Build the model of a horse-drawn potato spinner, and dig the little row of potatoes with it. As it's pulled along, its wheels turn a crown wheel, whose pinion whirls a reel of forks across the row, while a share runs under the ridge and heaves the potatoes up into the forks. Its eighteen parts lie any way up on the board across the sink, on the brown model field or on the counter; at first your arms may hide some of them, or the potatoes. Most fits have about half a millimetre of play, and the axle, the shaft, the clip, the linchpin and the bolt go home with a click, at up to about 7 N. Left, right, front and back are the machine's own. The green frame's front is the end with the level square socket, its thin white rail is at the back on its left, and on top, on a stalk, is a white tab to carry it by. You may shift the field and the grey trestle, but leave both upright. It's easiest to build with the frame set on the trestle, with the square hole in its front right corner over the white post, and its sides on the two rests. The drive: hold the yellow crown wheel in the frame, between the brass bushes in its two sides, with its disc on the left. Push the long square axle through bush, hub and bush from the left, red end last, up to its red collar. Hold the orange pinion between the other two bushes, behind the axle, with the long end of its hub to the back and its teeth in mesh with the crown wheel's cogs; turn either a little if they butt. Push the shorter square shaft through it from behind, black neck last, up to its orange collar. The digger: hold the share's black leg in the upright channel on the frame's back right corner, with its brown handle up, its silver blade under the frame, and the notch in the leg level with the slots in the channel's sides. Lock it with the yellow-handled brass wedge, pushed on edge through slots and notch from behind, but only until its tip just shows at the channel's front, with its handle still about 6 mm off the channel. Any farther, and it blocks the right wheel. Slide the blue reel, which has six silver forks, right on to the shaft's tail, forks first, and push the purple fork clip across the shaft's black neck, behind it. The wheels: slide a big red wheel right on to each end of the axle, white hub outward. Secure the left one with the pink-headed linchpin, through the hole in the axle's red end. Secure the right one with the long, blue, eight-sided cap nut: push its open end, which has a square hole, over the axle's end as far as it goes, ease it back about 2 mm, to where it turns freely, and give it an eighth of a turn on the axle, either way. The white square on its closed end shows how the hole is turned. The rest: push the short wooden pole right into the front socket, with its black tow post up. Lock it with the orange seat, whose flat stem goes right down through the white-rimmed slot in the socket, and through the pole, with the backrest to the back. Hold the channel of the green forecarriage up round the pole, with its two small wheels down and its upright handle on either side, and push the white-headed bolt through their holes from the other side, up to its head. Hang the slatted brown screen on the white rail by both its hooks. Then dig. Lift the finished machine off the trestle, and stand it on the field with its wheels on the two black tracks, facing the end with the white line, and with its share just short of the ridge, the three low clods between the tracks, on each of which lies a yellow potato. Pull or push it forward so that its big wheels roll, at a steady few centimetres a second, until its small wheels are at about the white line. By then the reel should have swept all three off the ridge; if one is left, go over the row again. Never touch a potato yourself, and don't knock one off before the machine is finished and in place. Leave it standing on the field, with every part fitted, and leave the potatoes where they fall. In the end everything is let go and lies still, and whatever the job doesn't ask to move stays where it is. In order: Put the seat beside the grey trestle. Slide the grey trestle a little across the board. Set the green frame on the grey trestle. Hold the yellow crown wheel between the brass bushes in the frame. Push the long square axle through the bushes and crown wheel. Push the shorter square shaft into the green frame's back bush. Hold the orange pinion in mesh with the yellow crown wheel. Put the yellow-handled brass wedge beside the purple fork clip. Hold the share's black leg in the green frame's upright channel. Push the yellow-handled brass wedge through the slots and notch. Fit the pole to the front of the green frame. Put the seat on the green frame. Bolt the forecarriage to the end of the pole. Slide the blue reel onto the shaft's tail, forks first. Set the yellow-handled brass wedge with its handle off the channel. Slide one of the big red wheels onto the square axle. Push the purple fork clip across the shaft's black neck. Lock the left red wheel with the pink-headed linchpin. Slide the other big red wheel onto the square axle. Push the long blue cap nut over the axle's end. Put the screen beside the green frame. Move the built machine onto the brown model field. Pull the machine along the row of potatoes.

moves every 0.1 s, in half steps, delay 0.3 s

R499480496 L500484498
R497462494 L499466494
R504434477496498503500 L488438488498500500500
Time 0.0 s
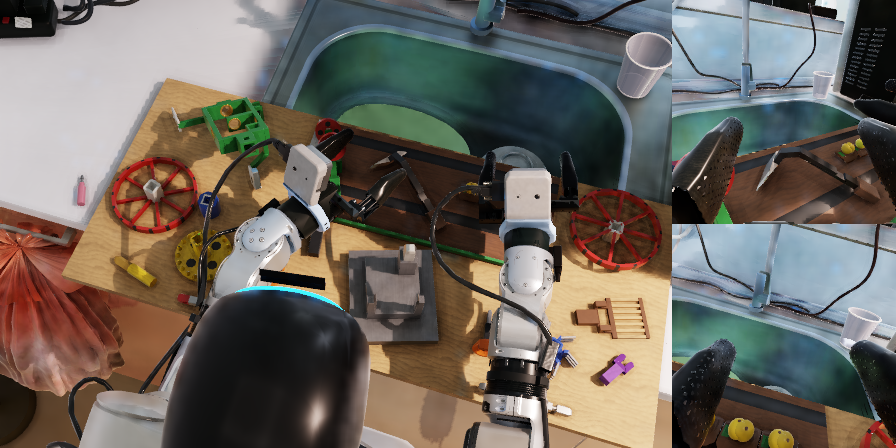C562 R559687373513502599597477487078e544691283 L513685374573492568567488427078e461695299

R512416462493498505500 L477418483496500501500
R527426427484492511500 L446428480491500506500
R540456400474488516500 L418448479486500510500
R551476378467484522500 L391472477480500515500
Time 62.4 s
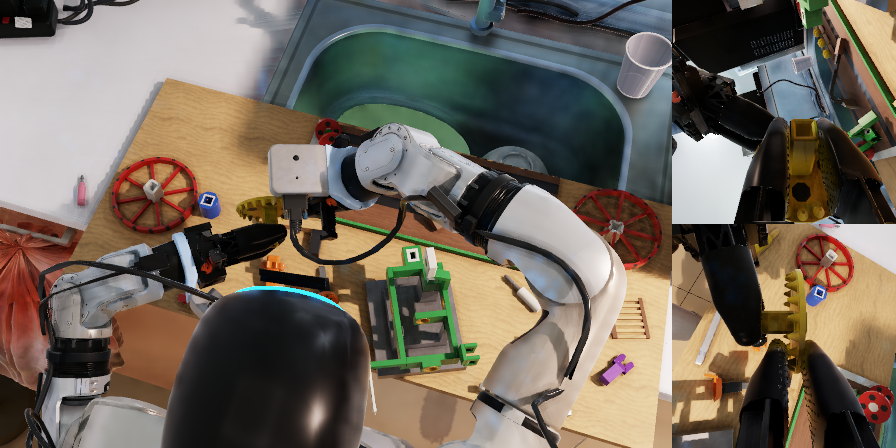C562 R487676347434574513492476597009e547631307 L488679341592512537480596519022e434692290

hold
L488502498
L479500493
L457496487
L444492483496498501500
R502494502 L437488484478494504500
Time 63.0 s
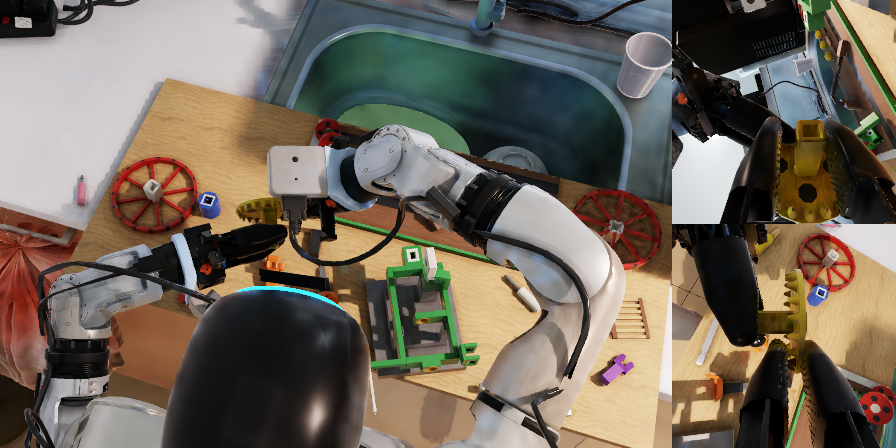C562 R487676347434574513492476597009e547632308 L487678340592512537480596519026e433692289

R504492499 L439484488464490506500
R504494501 L445482497443482509500
R502494500 L451482500431480509500
R498496500 L454492503423476511524
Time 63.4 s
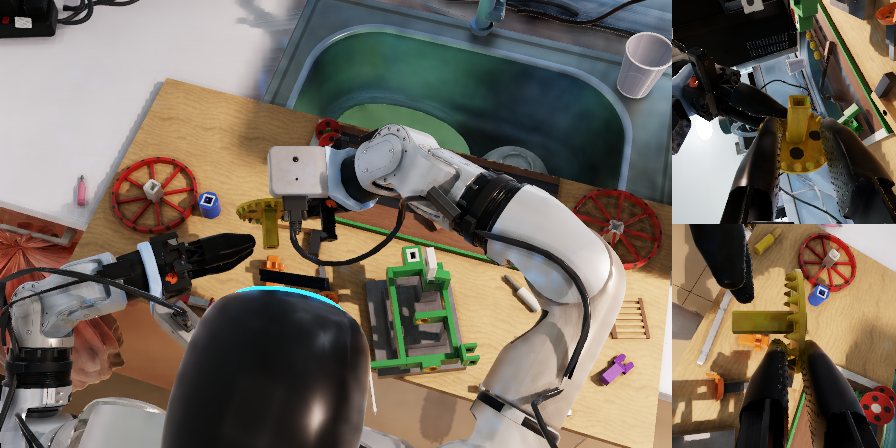C562 R487676347434574512492476597009e547632307 L478678337591518537477597511026e425686285

R498496500 L454504503421476511524
R498496500 L452518504421476511513
R498496500 L448526504423474513500
R498496500 L446540505421474513500
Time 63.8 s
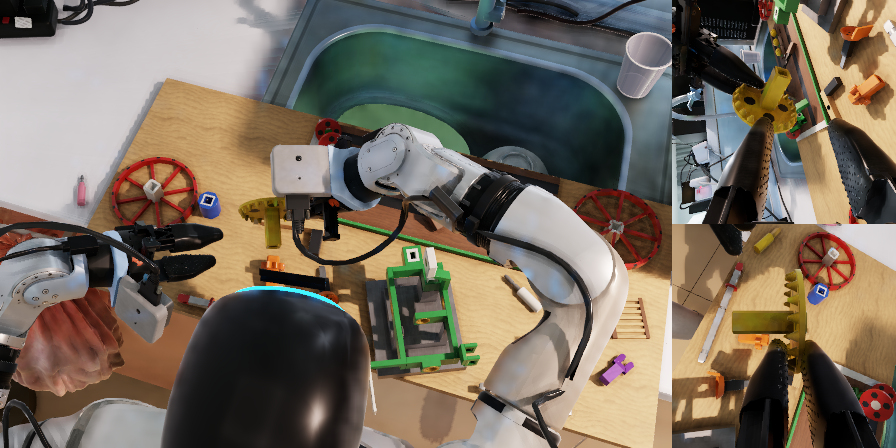C562 R488676347434574513492476597009e547631307 L469678336584542534468589467043e415670282

L446548503421474515500
L444566503419474515500
L443580501418474518500
L445592497420476517500
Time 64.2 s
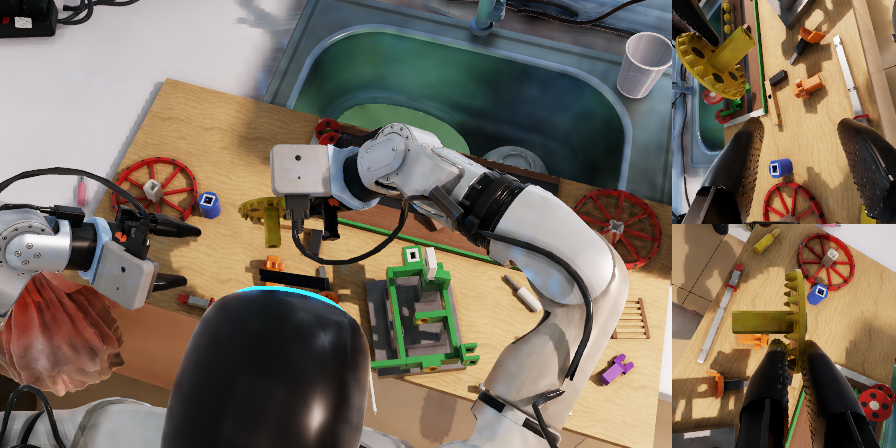C562 R488675347434574513492476597009e547631307 L461683336576563518468560427050e412660284

L444598491420478519500
L456570491448484515500
L468536493474490512500e504502512
L481510497493496507500e498490500
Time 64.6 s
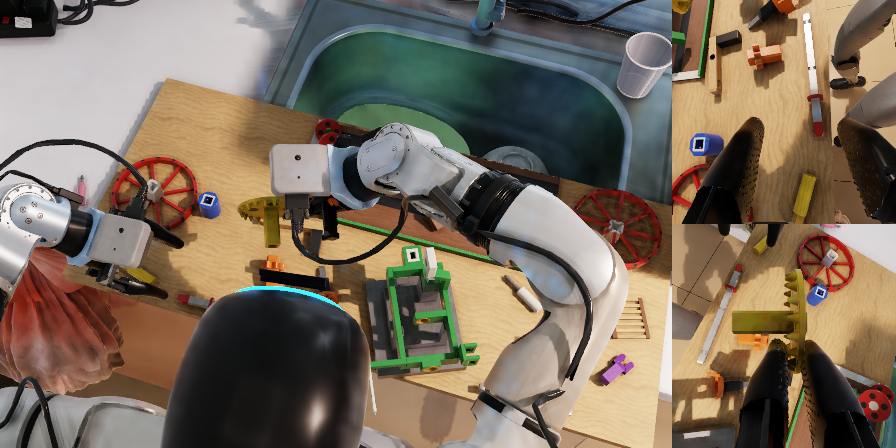C562 R488675347434574513492476597009e547631307 L455693337570571499474524406050e414658292

L490500504
L493496505
L493496507
L495496507
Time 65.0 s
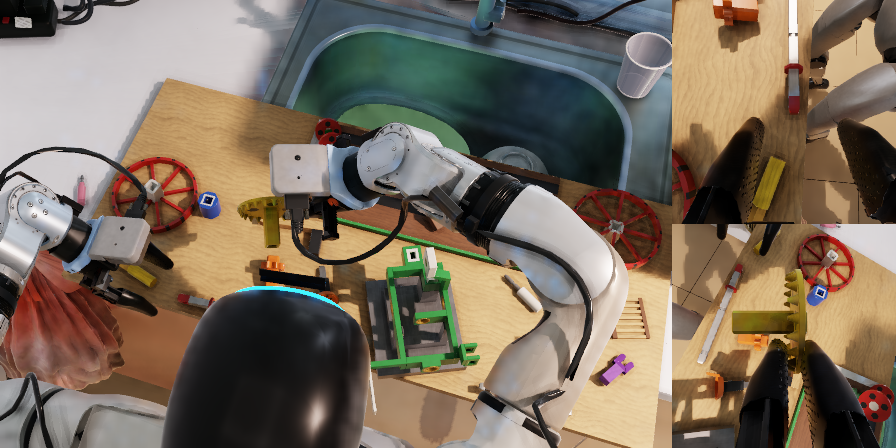C562 R487675347434574513492476597009e547631307 L450703335566573485479499402050e416662296

L495498505
L496498503
hold
hold
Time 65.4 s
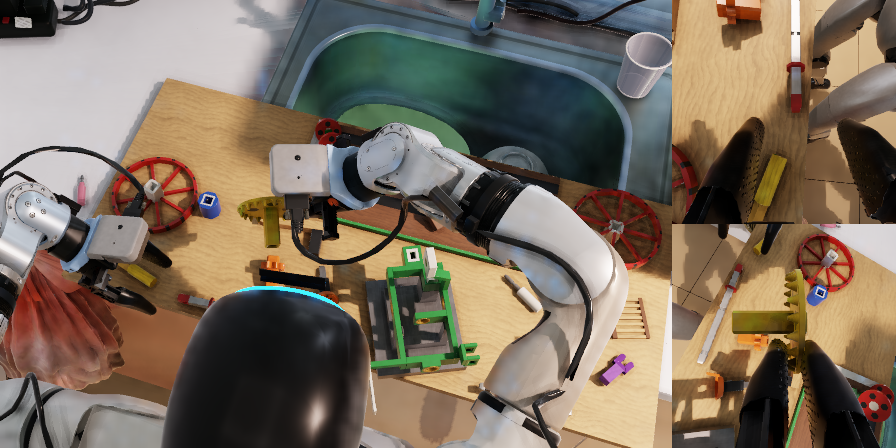C562 R487675347434574513492476597009e547631307 L450702335566573486480499402050e416662296

hold
hold
L504504499500500500481
L508508499500500500481
L517518495500502500490
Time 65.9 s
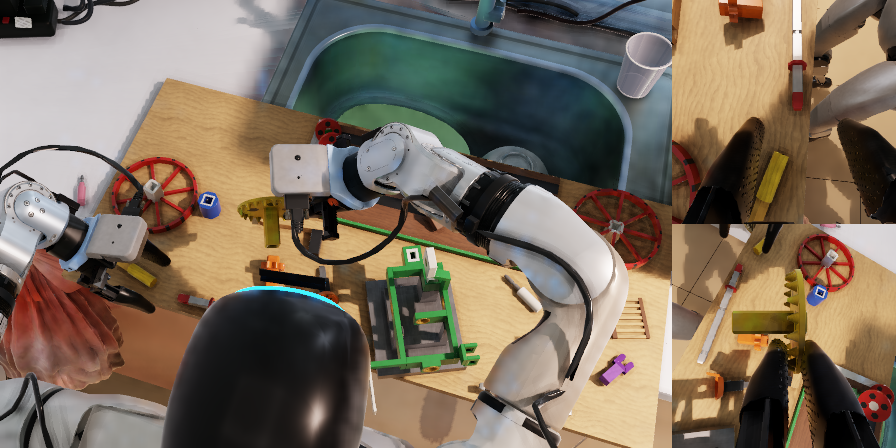C562 R487675347434574513492476597009e547631307 L449702335566574487480500402050e416662296

L523528492
L519524491
L517522491e501496506
L517522491496502499500e501494506
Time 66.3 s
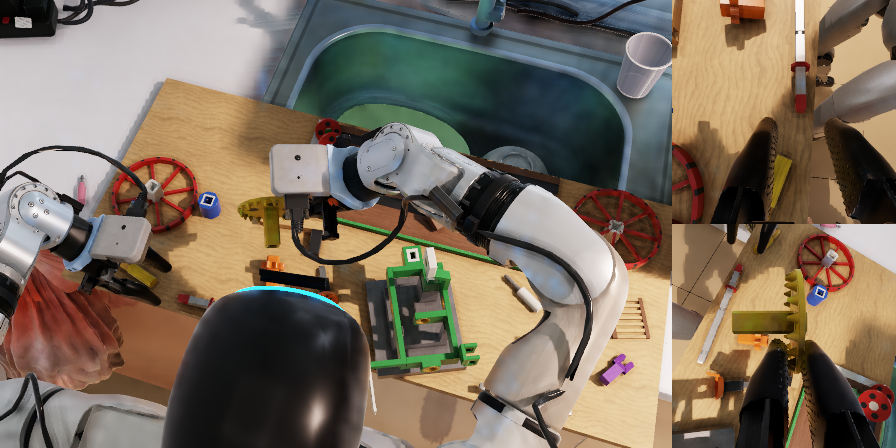C562 R487675347434574513492476597009e547631307 L451703336566574487480501402032e416662296

L520522489495502497500
L517518491495502497500
L515514493
L515514493
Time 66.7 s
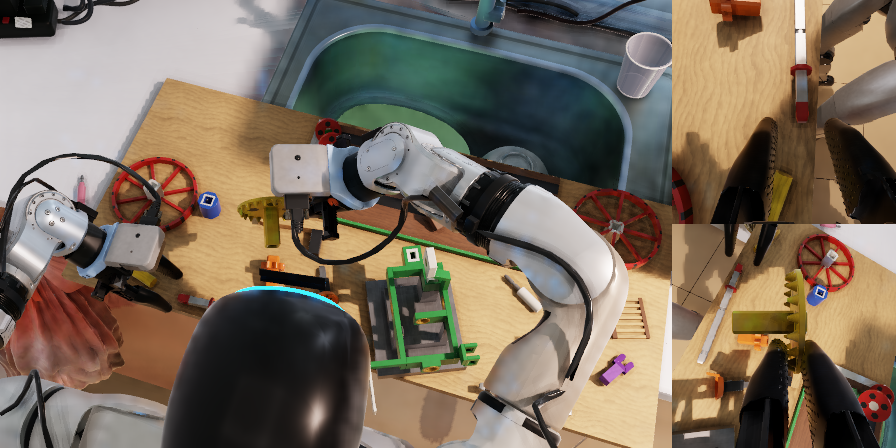C562 R487675347434574513492476597009e547631307 L453707335565575487479501402032e416662296

L515516493
L517516493
L513514492
L507510493498500498469
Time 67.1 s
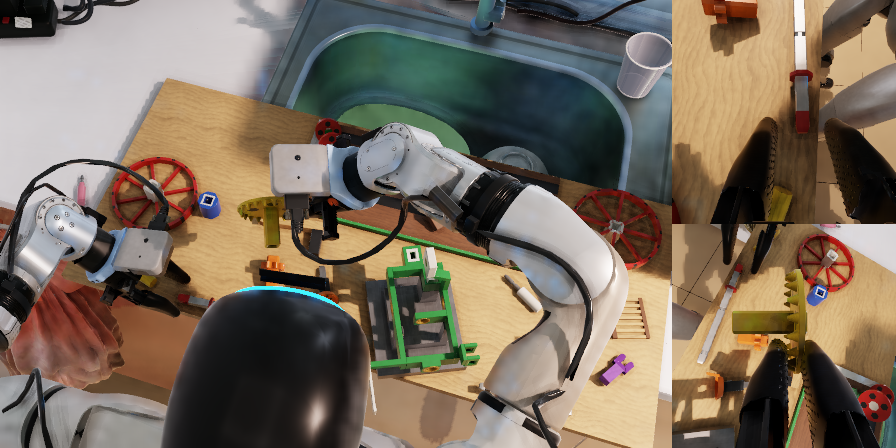C562 R487675347434574513492476597009e547631307 L455709335566574486479501402032e416663297

L505508495498500498469
L503506495498500498484e501494504
L503506495498500498493e501494504
L503506493496500499493
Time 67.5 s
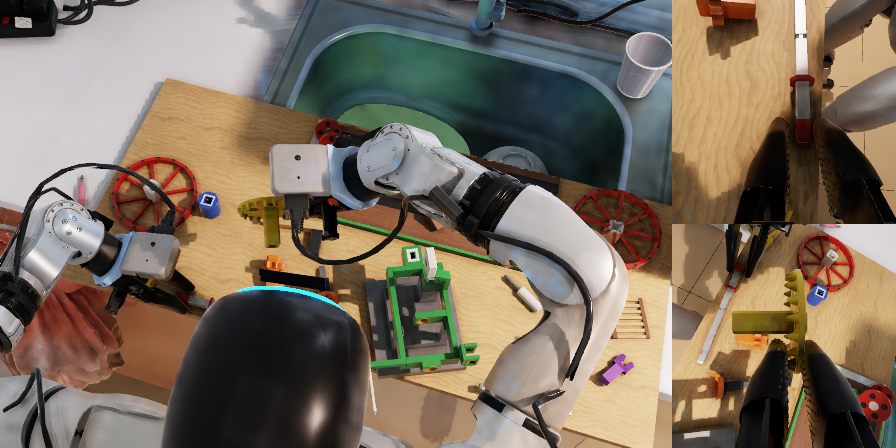C562 R487675347434574513492476597009e547631307 L456710334566574486479501402013e416663297

L501504496496500499493
L501504496
L500504498
L500504498
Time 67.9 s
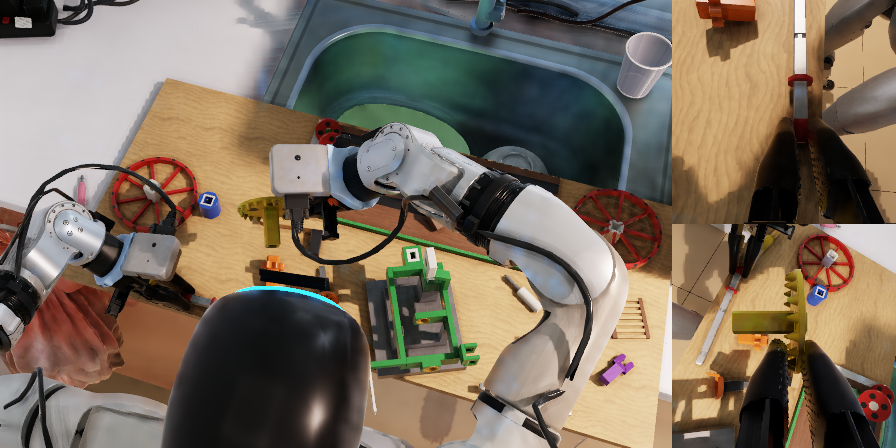C562 R487675347434574513492476597009e547631307 L457710334566574486479501402009e416663297

L500504498
hold
L500502498
L500502498
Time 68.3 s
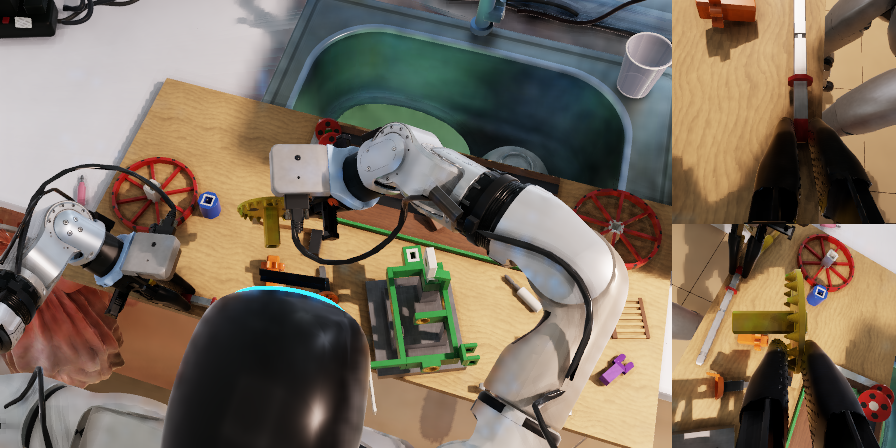C562 R487675347434574513492476597009e547631307 L457710334567573486479500402009e417663297

L502504498
L500504498
L499502496
R511496494505492495492 L499490496
R522492488510484488492 L502478498
R545484476520468476492 L508452499496496499493
R564484467527458467492 L517430503495492495493
R577482461532448458492 L545428503480480489493
R582484454533442454492 L571440499465470483493
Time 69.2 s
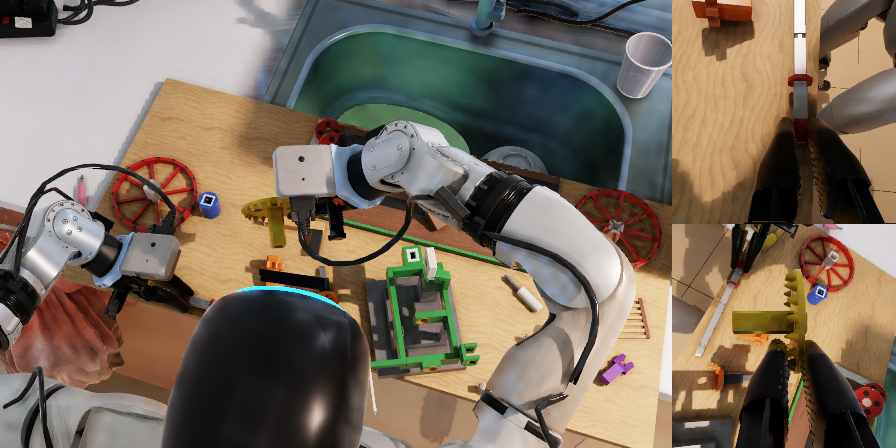C562 R490673345435575512486472595009e549630305 L457709333566574485479498402009e416661297

R583480448533440454492 L586456478443464487493
R582476442533442454492 L588468457430462493493
R573470427533442452492 L574478429426472504493
R569466414533442452492 L559482413425480510493
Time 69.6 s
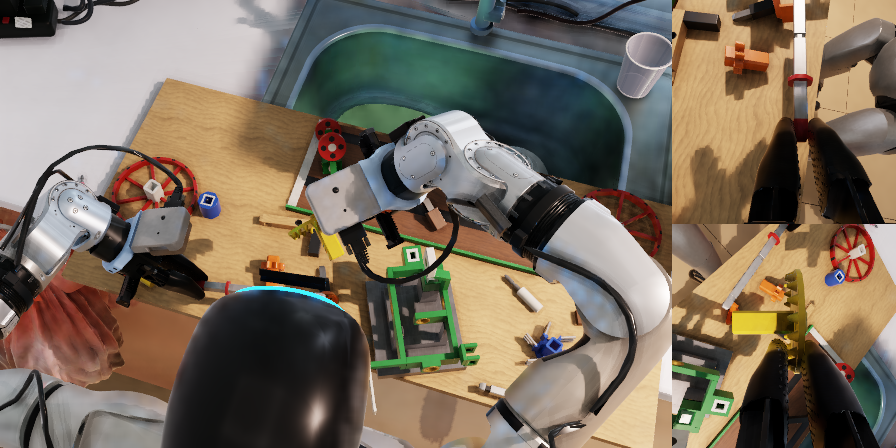C562 R503667339450586512452461579009e555625298 L465698333572568483492484402009e416657298

R555484418533442452492 L534488438451492508493
R547508427531442452492 L515492469476498504493
R536544449530444450492 L503496493
R533566464530444450492 L504494499
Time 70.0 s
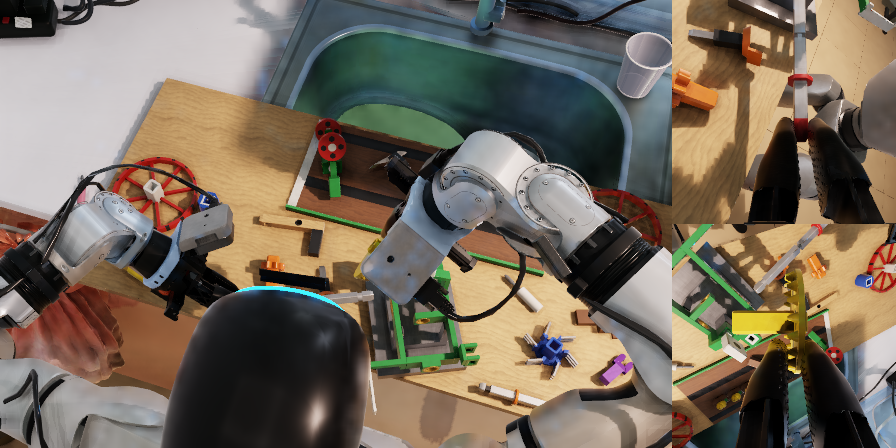C562 R515660329467593518423463552009e561622287 L476695324575560472508450414009e418658302

R524568476529448455492 L504494501
R523558480526452459492 L504494501
R516532489518468471492 L502494502
R510512496509480480492 L502496502
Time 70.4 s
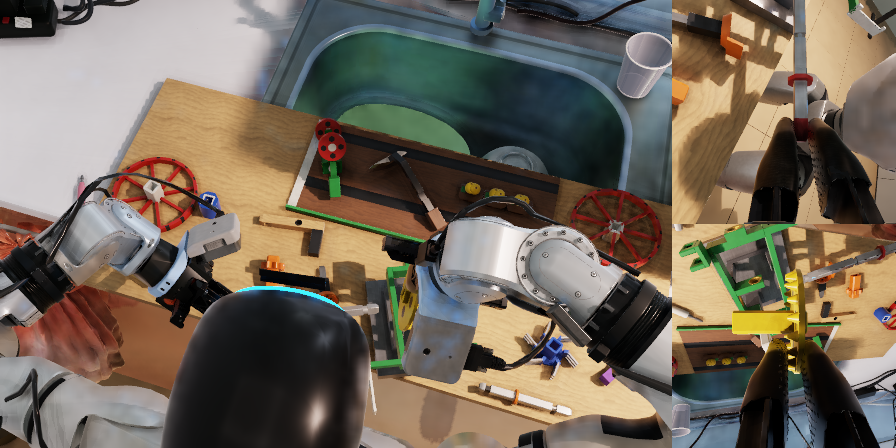C562 R522664319487594531402483510009e565623278 L478695320574559466511441420009e418658302

R500512512501492492492
R492524524
R487538533
R488546536
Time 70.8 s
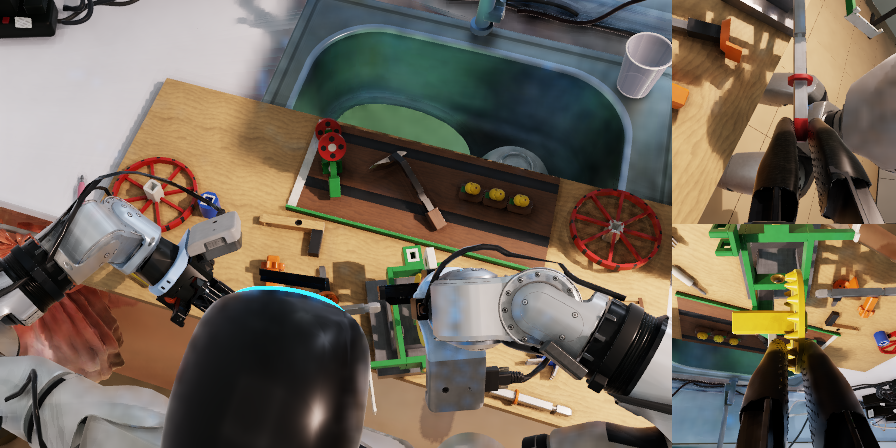C562 R524668317494591541401499489009e565624277 L478694320574558466510441420009e418658303

R496534525498506498492
R502520514
R507512503
R506512499
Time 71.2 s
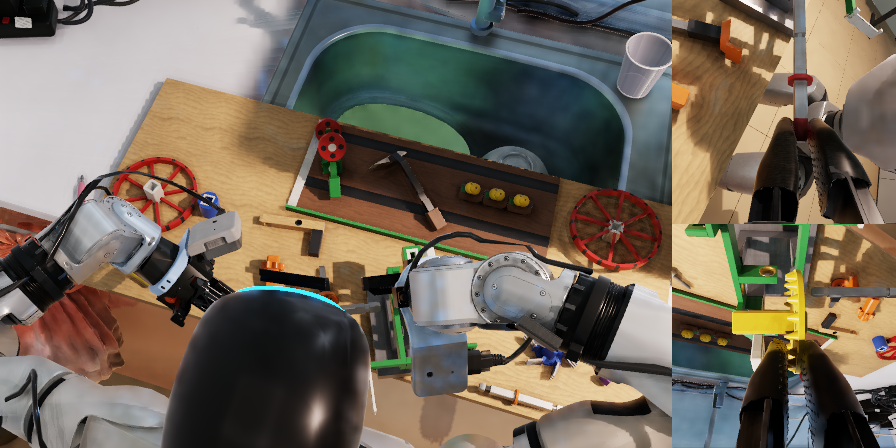C562 R520673322494591541401500487009e563623284 L478694320574558466510441420009e419658303

R506512499
R506512499
R506510499
R504506499
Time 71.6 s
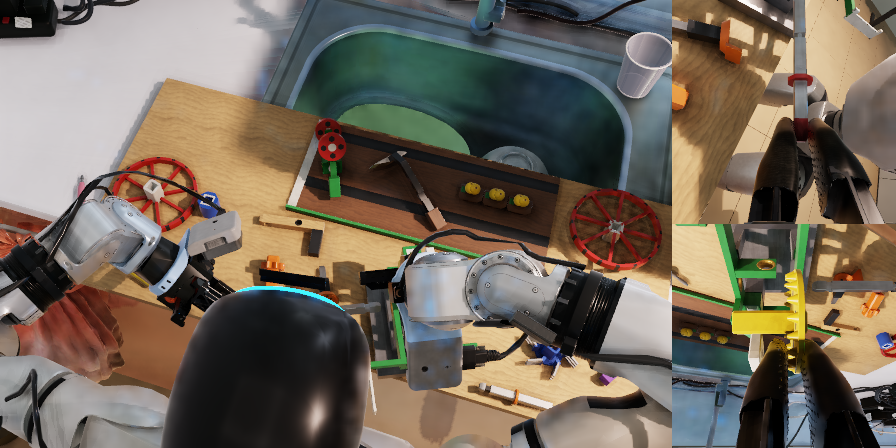C562 R520673324495591542401500488009e563623285 L478694320574558466510441420009e419658303

hold
hold
hold
hold
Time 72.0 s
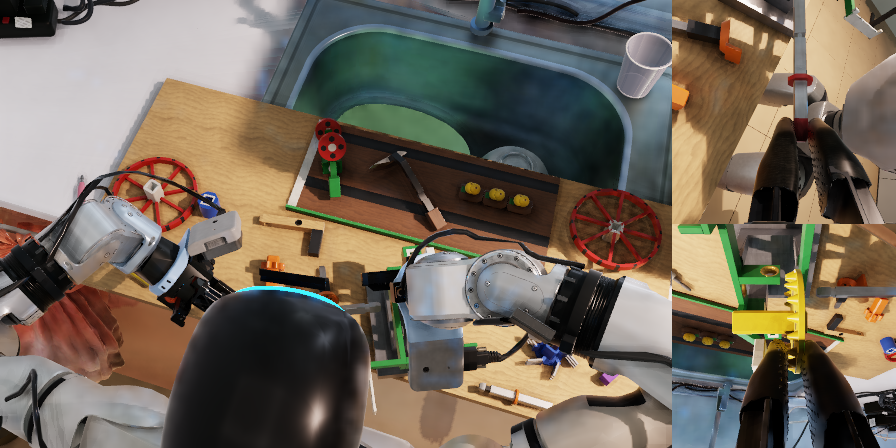C562 R521675323496591540401500489009e563624285 L478694320574558466510441420009e419658303

R500502500
R498504502
R499508504502500502492
R499510506504498501492
R501512506
R501514506
R501510504
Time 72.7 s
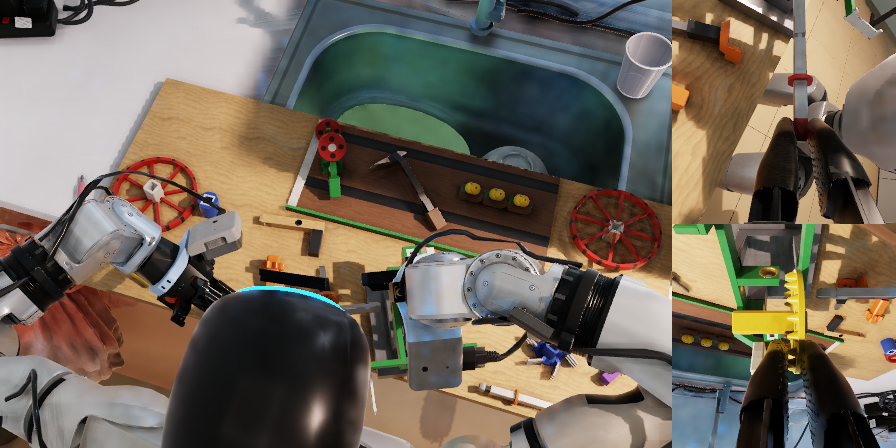C562 R521676324495591540401500489009e563624286 L478694320574558466510441420009e419658303

R499510504
R499512504
R500510502
R500510502
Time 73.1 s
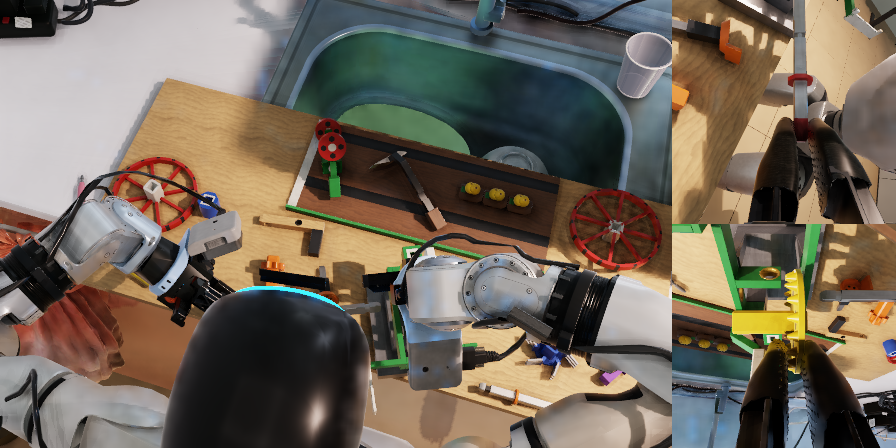C562 R521678325495591541401500489009e563625287 L478694320574558466510441420009e419658303

R498510502
R498508502
R499508504
R501510504
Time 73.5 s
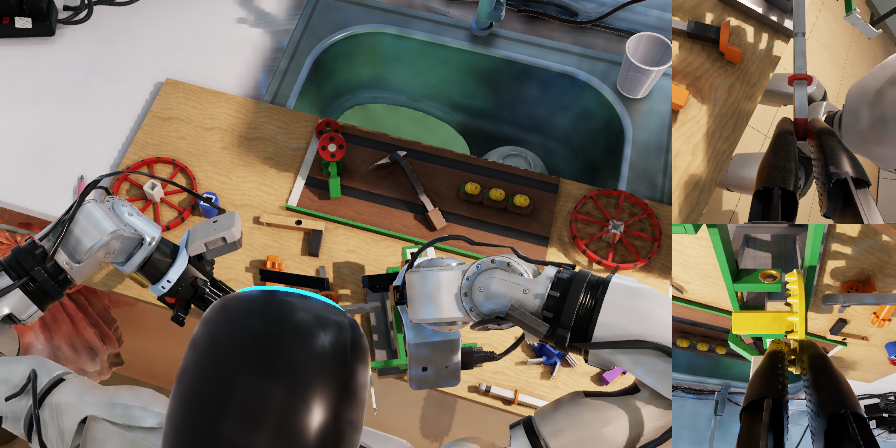C562 R521680326495591541401500489009e563626288 L478694320574558466510441420009e419658303

R500508502
hold
hold
hold
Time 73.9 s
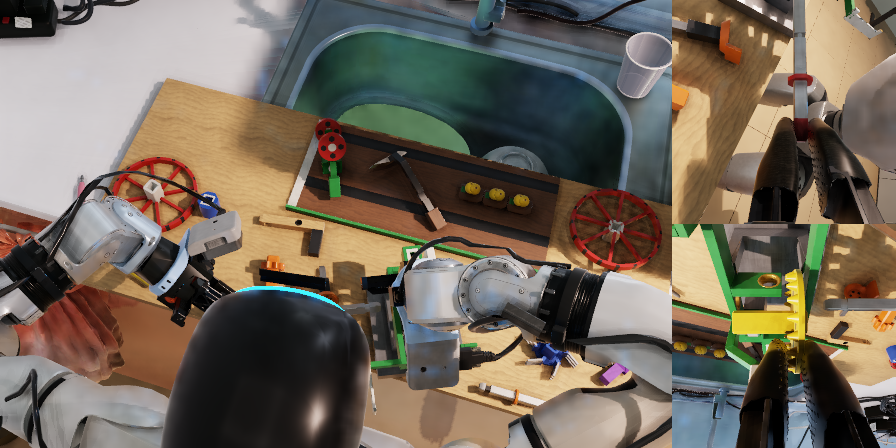C562 R521682326495591541401500488009e563626289 L478694320574558466510441420009e419658303

hold
hold
R500502500
R500502500
R500504500
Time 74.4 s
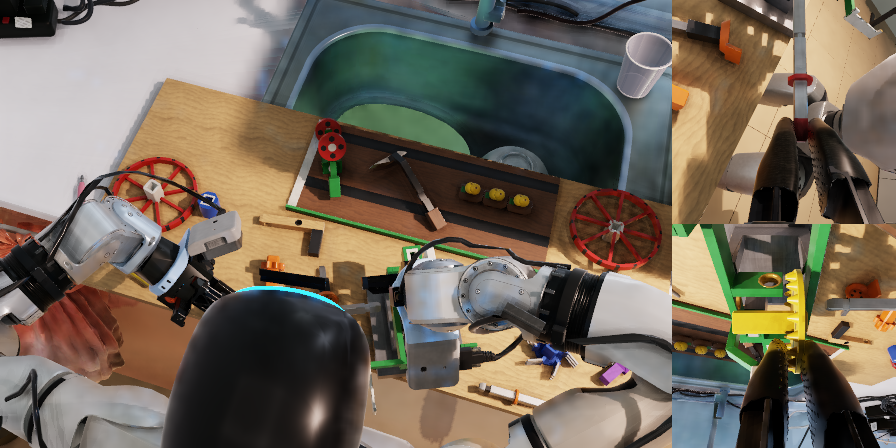C562 R521682326495591541401500488009e563626289 L478694320574558466510441420009e419658303

R500504498
R500506498
R500506498
R500506500
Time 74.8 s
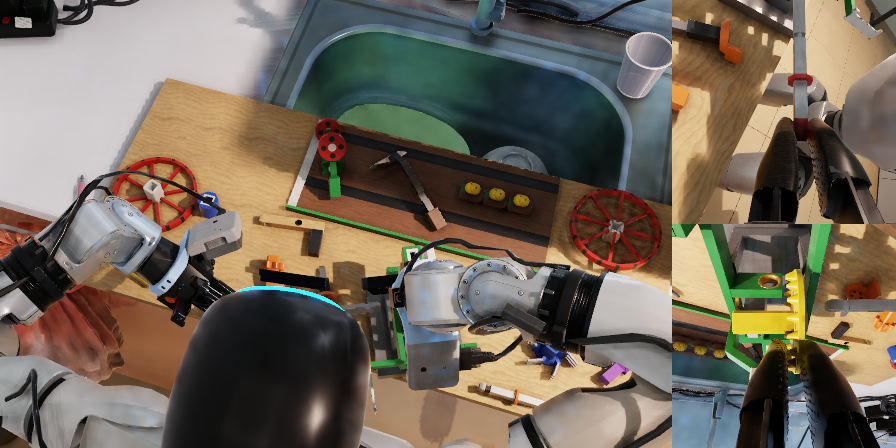C562 R521682326495591541401500488009e563627289 L478694320574558466510441420009e419658303

R500508500
R500510500
R500514500
R500516500
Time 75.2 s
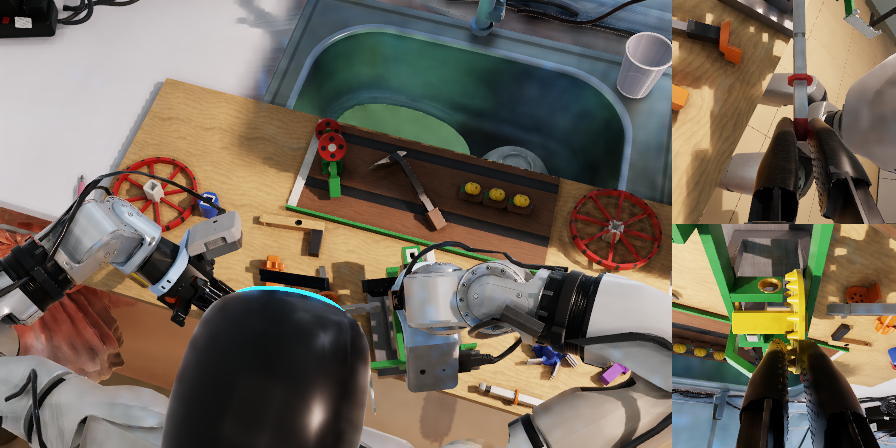C562 R521683326495591541401500488009e563627289 L478694320574558466510441420009e419658303

R500512500
R500510500
R500512500
R500512500
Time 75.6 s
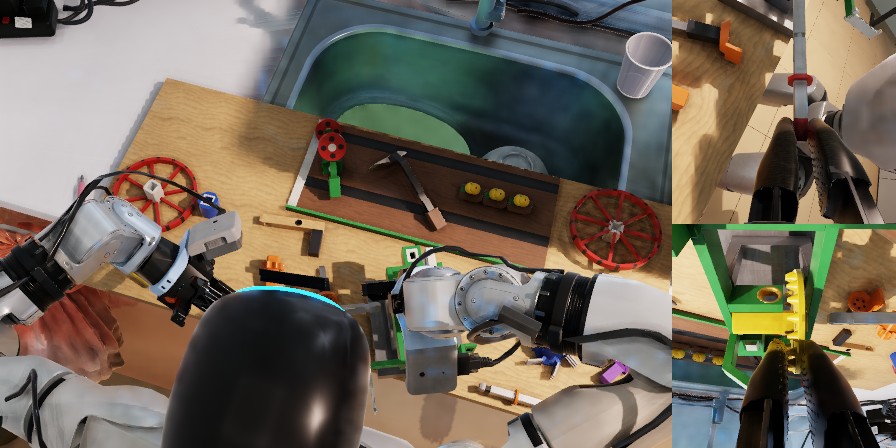C562 R521686326495591541401500488009e563628290 L478694320574558466510441420009e419658303

R500506500
hold
hold
hold
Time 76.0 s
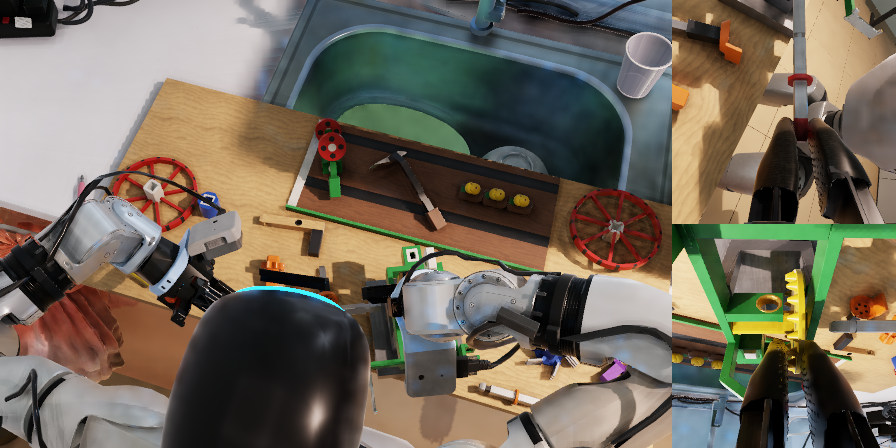C562 R521688326495591541401500488009e563629291 L478694320574558466510441420009e419658303

R500502500 L504502497
R500502500500498502492 L510502496
L513502496502500502493
L515500495
L510500496
L506500497
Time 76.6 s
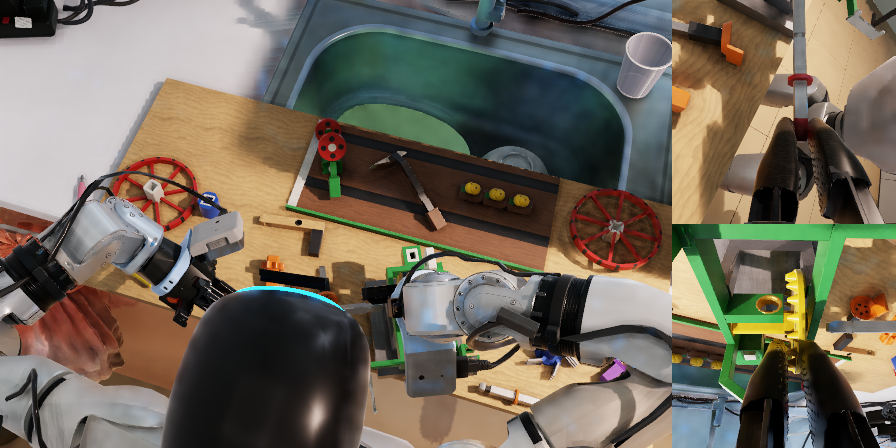C562 R521688326495591542401500488009e563629291 L479694321574559467510442419009e419658303

L502500498
hold
hold
hold
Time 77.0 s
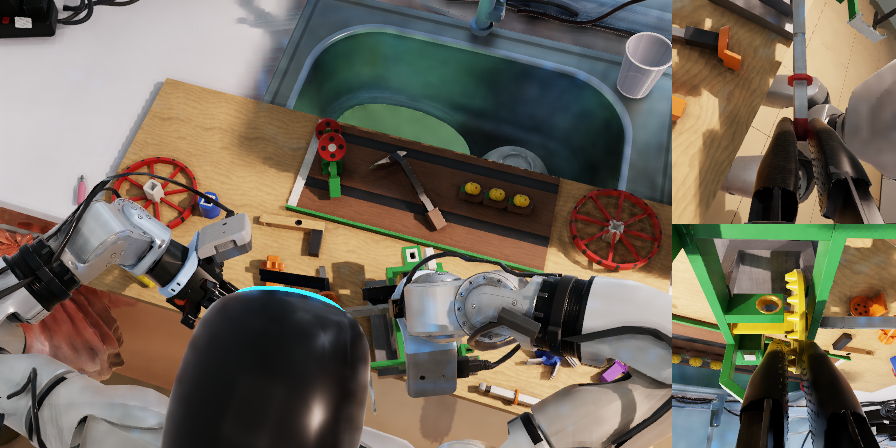C562 R521688326494591542401499488009e563629291 L481695320573559467511442419009e419659304

hold
L504500499
L504500499
L504500499500498498493
L504498499
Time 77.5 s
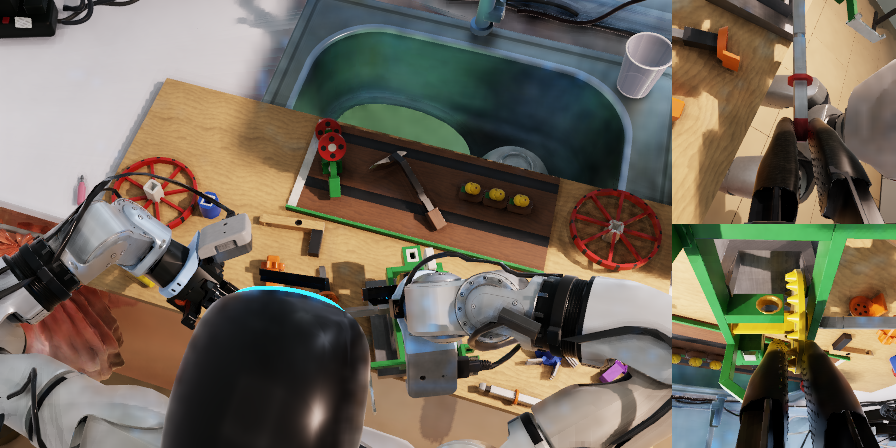C562 R521688326494591542401499487009e563629290 L481694320573559467510442419009e419659304

L506498499
L506498499504500499493
L506500501
L506500501
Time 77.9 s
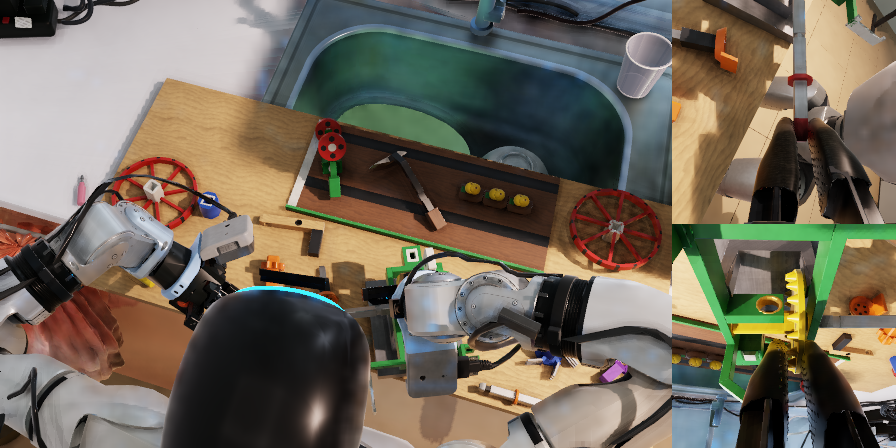C562 R521688326494591542401499487009e563629290 L482695320574559467511442419009e419659304

L510500500
L514500502
L514500502
L514500502
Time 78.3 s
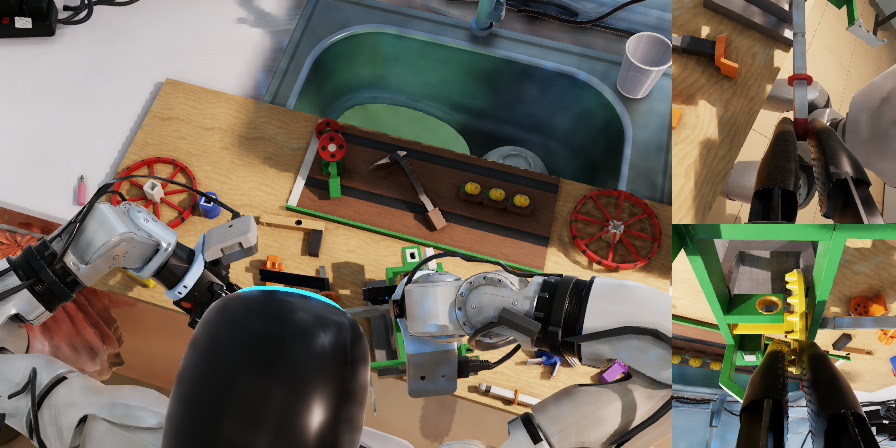C562 R521688326494591541401499487009e563629290 L482695320574559468511443418009e420660304

L500500500
L500500500
hold
hold
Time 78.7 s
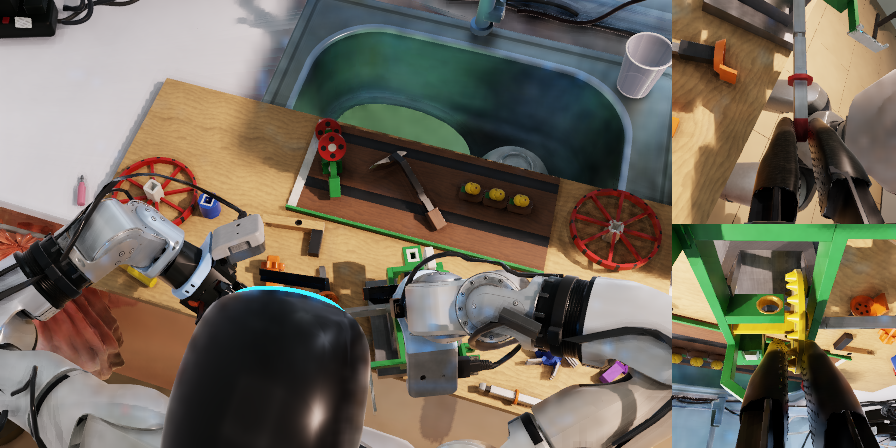C562 R521688326494591542401499488009e563629290 L484694320574560468511443419009e421660306

hold
hold
hold
R500500500500500500516
R500500500500500500516
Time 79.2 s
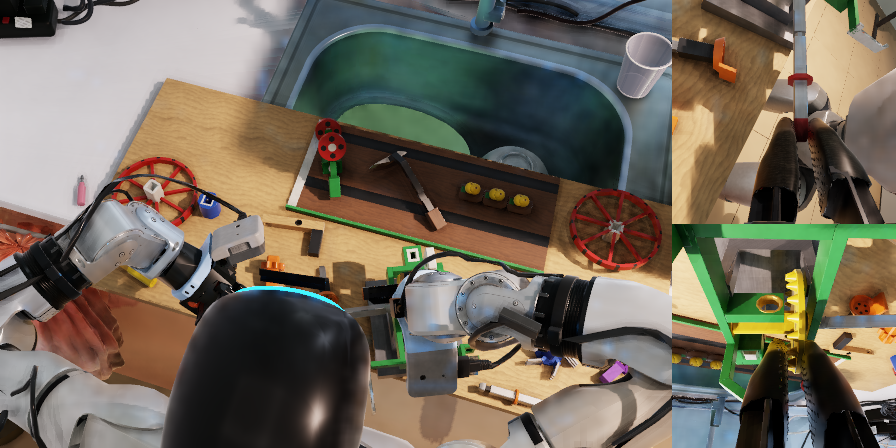C562 R521688326494591542401499488009e563629290 L484695320574559468511442419009e421660305

R500500500500500500511
hold
hold
hold
